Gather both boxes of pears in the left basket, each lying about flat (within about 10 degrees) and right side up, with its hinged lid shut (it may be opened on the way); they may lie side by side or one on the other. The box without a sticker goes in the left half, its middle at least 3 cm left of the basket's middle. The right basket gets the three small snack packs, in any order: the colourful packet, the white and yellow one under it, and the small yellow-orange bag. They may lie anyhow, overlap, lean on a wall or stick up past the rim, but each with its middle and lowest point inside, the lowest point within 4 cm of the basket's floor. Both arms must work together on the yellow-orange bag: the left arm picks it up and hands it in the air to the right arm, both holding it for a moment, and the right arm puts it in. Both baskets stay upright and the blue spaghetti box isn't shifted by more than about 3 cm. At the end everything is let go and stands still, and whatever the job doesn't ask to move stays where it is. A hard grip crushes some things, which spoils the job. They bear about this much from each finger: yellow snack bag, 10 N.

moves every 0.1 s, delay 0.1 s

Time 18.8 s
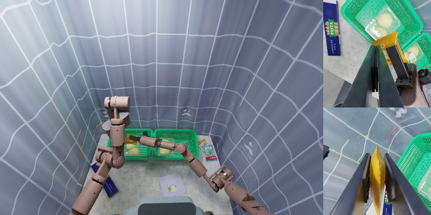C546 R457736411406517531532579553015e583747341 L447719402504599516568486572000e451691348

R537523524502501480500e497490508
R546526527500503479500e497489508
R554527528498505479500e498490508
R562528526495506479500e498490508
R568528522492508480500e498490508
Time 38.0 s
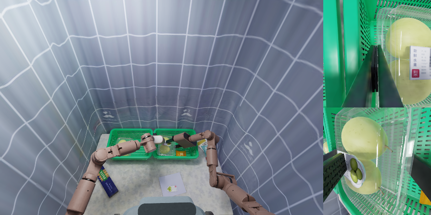C546 R524786429433571521572569495084e583745344 L500785432521588542598479494000e430693355

R497485500 L504488498
R496483500 L504485499499500499500
R496483500 L505485499
R497483500 L505485498499500499500
R497482500 L505485498
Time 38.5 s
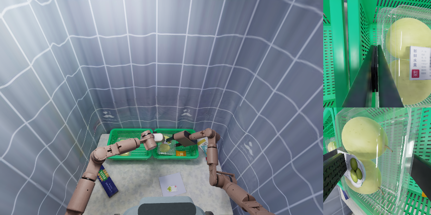C546 R524780428433571521572569495084e583743345 L500780432521588542598479495000e430690355

R497487500 L505489498
R496487500e505497503 L503489498499501499500
R494485500e505497503 L502486498
R495483500 L502485499
R495483500 L502485499
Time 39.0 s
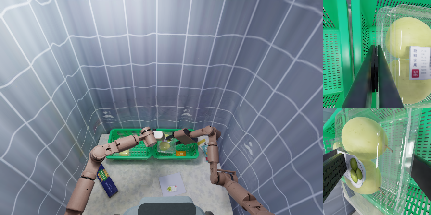C546 R524774428433571520572569495084e584741347 L500773432521589541598479494000e429686355

R494482500501500502500 L502485499499500499500
R494484500 L502486499
R491486500500501502500 L499489498499500500500
R488487500 L495490498498501501500
R486487500501501502500 L493490499
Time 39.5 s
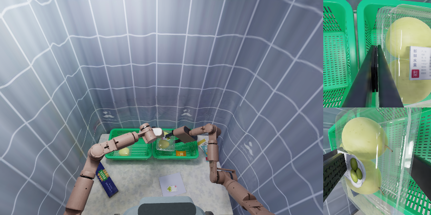C546 R522767428432570521571570494084e583739348 L498766432520590539598481494000e428682354

R486487500502501503500e500501499 L494490499499501500500
R486488499e501501499 L493490499499501501500
R490491499 L497493498
R488493500501501502500 L495496498498501501500
R484494500501502503500 L491497499
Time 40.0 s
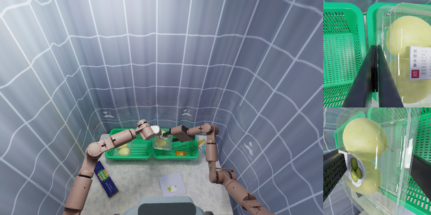C546 R516763428431568524569572494084e582739348 L492762432518591537598484492000e426680355

R483495499501502503500 L491497499498501501500
R483495498e499503497 L490498499498501502500
R483495499501501502500e501502498 L491498498499501501500
R484495500501501502500 L491497499499501501500
R488495499 L495498499
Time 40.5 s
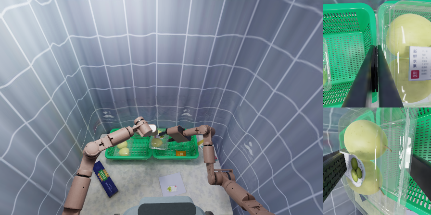C546 R509762428430566527567574493084e580740346 L485761432514593535599488490000e424679355

R488496499501501502500 L495499498499501500500
R485497499501502503500 L491500499498501501500
R483497499501502503500e501504497 L490500499498501502500
R483497499501502502500e503503498 L490500499
R484497499501501502500 L490500499499501501500
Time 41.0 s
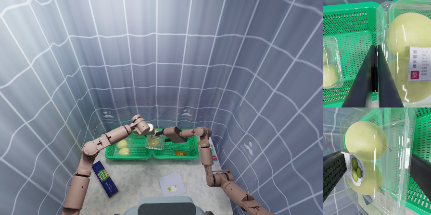C546 R503762428429564530565576492084e578742344 L479761432511594532599492489000e422678355

R483496499501501503500 L489500499498501502500
R483496499501502503500 L490500499498501502500
R489497499 L496500499
R489497499e506500501 L495500498499500500500
R485496500501501502500e506500501 L491500498499501501500
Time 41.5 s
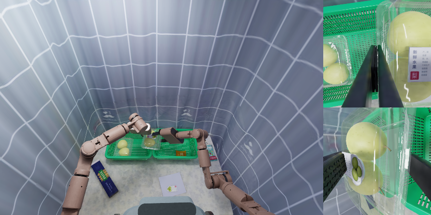C546 R497761427428562532563577491084e576743342 L472761432508595530599496487000e420678355

R484496500501502503500 L490500499499501502500
R483497499501502503500 L490500499499501502500
R483497499501502503500 L489500499499501502500
R483496499501502503500e501500499 L489500499498501501500
R483496499e503499501 L490500499498501501500
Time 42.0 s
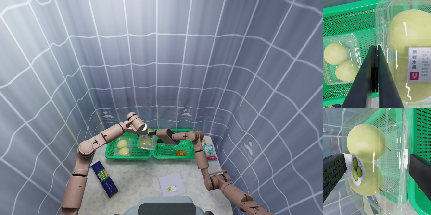C546 R490761427428559536560579490084e575744341 L465760432504596528599500485000e417677355

R490496499 L496500499
R490496499501501502500 L496501499499500501500
R485497500501502503500 L491501499
R483498499501502503500e500500500 L489501499499501502500
R483497499500502503500e503499502 L489501499
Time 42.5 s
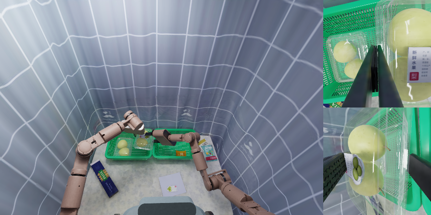C546 R484761427427557538558581490084e575744340 L459760432501596527599504483000e415677355

R484497499501502502500 L490501499499500502500
R484496499501502502500 L490500499499501502500
R483496499501501502500 L490501499499501502500
R489496499e504497503 L495501499
R489497499501501502500e506498504 L495501499499500500500
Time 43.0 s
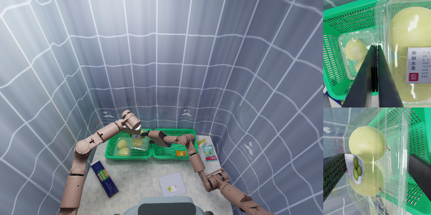C546 R477762427427555541556582489084e573744340 L452761432496597525598508482000e413677355

R487498501501502502500 L492502499499501501500
R484498500501502503500 L490503499499501502500
R483498499501502503500 L489503499498501502500
R483499498501502503500e499498501 L489503499498501502500
R483498498501502503500e501496503 L489503499
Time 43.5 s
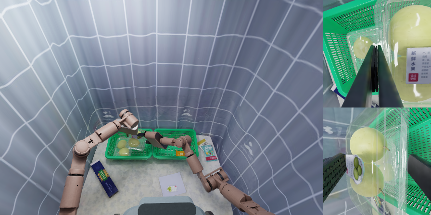C546 R470763426427552544553584489084e572744339 L445761432493597523597512480000e412677356

R487498500 L493503499499500501500
R487498500501501502500 L492503499
R485499499 L491504499499500502500
R484500499501502503500 L489505499499501502500
R484500499501502503500e498496501 L490505499499501502500
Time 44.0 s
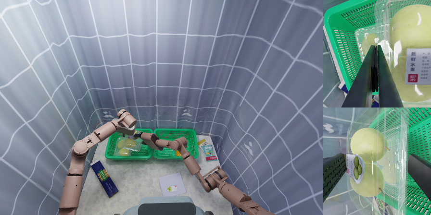C546 R464764426427550547551585489084e571743339 L439762432489597522596516479000e410678356

R484501498500502502500e500494504 L489505499499501502500
R486499500501501502500 L492505499
R486500500 L492506499499500500500
R486502499 L491507499498500500500
R485502499500501501500 L491508499
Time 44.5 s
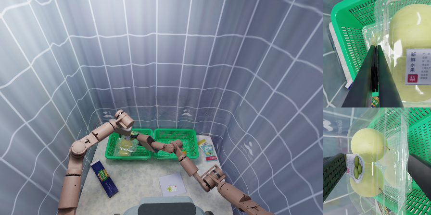C546 R457767425427548549549586489084e568741339 L432765432486597521595519477000e408679356

R485502500e495491504 L491508499499499500500
R487501500e499491506 L492507499
R488501500 L493508498498500500500
R488504500 L493510498
R488505500 L494511499
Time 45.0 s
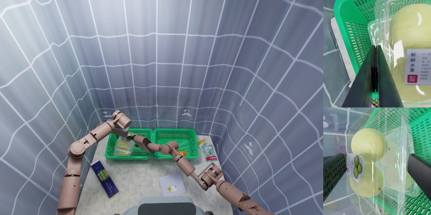C546 R451770425428548549549586488084e565738339 L426768432484597519595520477000e405681356

R492504500 L498511499
R496504500e503498503 L501511498
R501502499e509500504 L500507499
R505498499 L498503500
R508498498 L496501500
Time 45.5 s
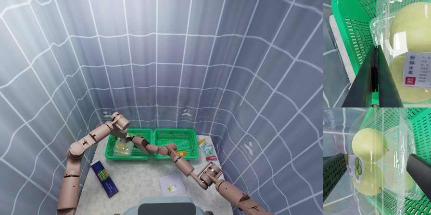C546 R449773425427547549548587488084e565737340 L424772432485597518595520477000e404683356

R510498498 L493500502
R512497498 L493497502
R513496496 L495495501
R514496497e520504506 L495494501
R510493499e516499507 L498491501
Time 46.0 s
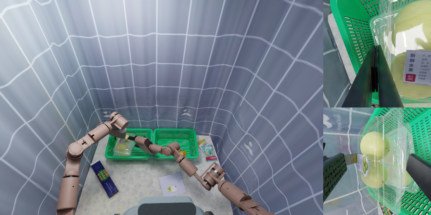C546 R454769423426546550546588488083e570740340 L422772432486597517595518476000e402683356

R506488500 L500487501
R504486500 L501486500
R504486500 L501486500
R504489500 L501488500
R503488499501500500460 L502487500501500500540
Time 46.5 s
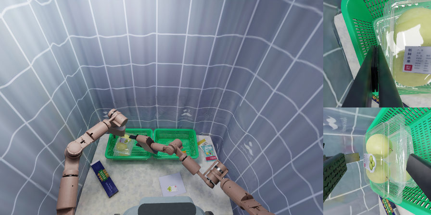C546 R456763422426546549547588489083e575739343 L422766432486597517595518476000e402680356

R504487499501500500460e509494507 L503486499501500500540
R504486500500500500460e509492508 L503486499500500500540
R504487500500500500460 L503486500500500500540
R503486500500500500471 L504486500501500500528
R502488500500500500488 L504487500501500500508
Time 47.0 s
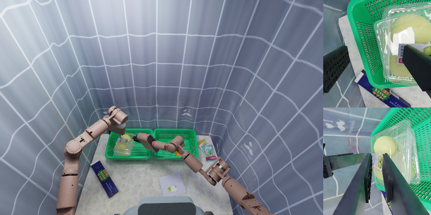C546 R458756422426546549547588489007e578737346 L423759432486597518595519477078e403676355

R501494500 L502493500
hold
hold
hold
R501500500e500501499
R502499500e501503498
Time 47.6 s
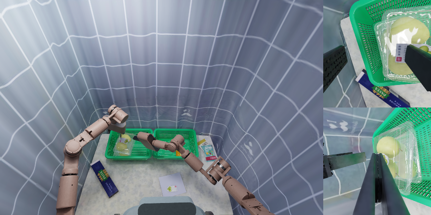C546 R458754422426545549546588489000e578736346 L424757432486597519595519476082e403674355

R503498500501499501500e502506497
R506498500502498502500e504510495
R510499501501498502500e504514493
R513499503501498503500e504516491
R516498504502498504500e505518489
